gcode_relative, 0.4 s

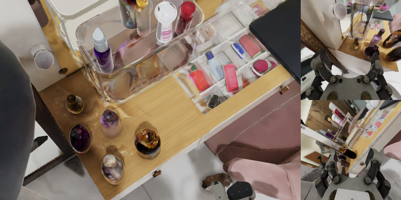R 327 -238 151, 77 64 -2, 39 -50 -77, 91. L 257 232 127, 96 -15 -24, -15 -99 3, 121. Camera 147 -145 953, 32 16 -93, 45 -89 0

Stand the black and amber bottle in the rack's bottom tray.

T1 G91 G1 X-14.3 Y3.1 Z-4.3 A14.3 B8.1 C4.1 S91.3
